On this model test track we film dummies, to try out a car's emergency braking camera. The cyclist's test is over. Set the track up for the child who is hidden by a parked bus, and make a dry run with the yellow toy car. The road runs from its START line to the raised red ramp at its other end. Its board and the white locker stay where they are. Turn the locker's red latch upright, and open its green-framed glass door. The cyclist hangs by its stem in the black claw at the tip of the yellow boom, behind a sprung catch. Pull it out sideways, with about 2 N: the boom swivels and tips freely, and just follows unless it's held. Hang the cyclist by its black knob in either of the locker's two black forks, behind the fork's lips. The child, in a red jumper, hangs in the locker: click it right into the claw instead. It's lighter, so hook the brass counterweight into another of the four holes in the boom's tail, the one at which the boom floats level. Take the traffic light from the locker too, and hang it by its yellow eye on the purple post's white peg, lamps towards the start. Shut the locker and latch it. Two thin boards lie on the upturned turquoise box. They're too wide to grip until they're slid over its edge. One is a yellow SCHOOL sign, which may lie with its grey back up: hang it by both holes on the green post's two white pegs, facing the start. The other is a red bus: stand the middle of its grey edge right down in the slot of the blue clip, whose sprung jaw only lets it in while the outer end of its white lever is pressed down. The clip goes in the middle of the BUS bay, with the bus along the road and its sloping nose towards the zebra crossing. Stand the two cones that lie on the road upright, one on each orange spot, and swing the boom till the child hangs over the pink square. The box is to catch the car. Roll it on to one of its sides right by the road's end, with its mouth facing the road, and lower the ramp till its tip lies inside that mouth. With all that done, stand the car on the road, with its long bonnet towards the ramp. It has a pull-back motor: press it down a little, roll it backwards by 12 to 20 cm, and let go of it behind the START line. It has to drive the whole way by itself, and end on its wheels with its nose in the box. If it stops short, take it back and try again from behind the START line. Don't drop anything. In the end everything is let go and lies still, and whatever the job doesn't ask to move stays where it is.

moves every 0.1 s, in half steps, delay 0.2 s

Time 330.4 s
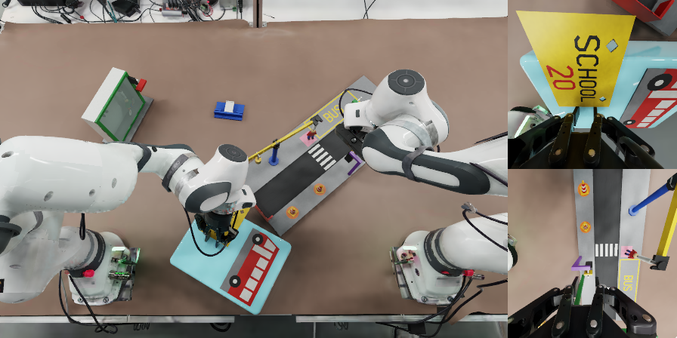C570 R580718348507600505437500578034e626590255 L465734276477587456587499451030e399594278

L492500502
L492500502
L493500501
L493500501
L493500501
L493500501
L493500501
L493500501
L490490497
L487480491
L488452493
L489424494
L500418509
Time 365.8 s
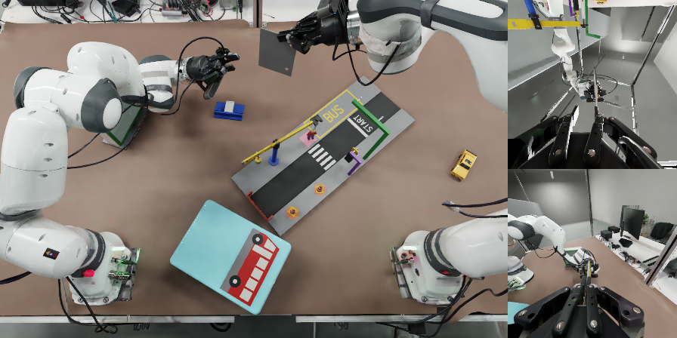C570 R518657399420553528538508592004e624590283 L485683402579447470534499594034e398641343

R563526505478508470497 L569512469530494516500
R563524505477508471497 L580514466535492519500
R563524505477508471497 L584514464539492521500
R564524508477508471497 L578514465537492520500
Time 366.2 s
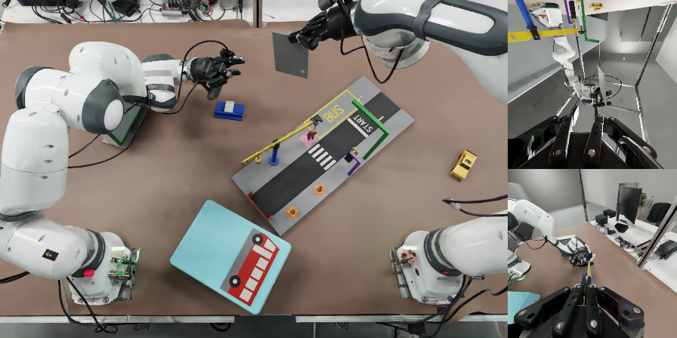C570 R526661402430567526543510590004e624590283 L492684398582454466533489594034e400639341

R563526509478508470497 L572514468534492521500
R562528511476510469497 L566514470532492520500
R560532515476510469497 L562516470532492520500
R558534518476510469497 L560516469533492518500
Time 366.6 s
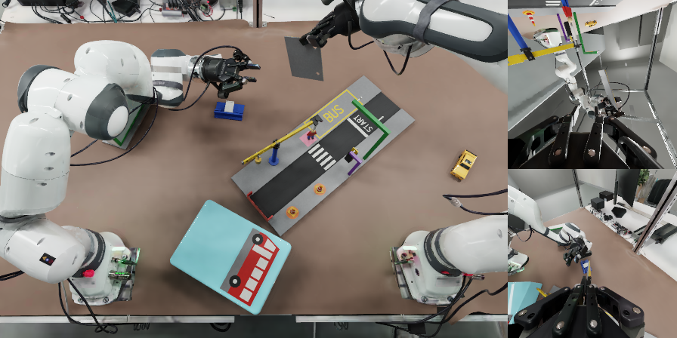C570 R534664402441578521548512587004e625591284 L503686393586468461531474591034e405635337

R558536523476510469497 L559516466532492517500
R557538524476510469497 L559516466532492517500
R558536527476510469497 L560516465531490519500
R558536527477512467497 L559514466531490519500
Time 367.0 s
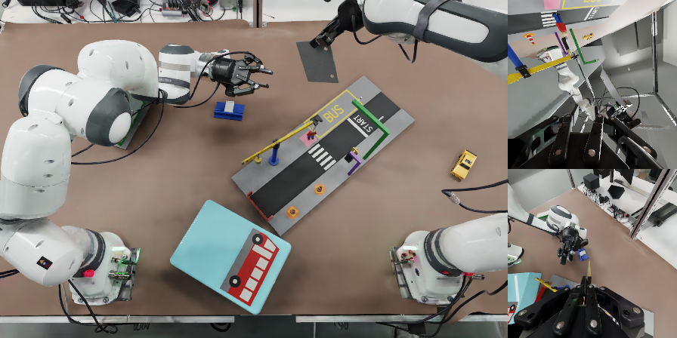C570 R542668403454588514553514584004e625591288 L513688389589480459531461587034e409631332

R561534526477512467497 L558512465531490519500
R561534526477512467497 L556512464532492517500
R563534527477512467497 L554512463532492517500
R564532528477512467497 L553514465532490517500
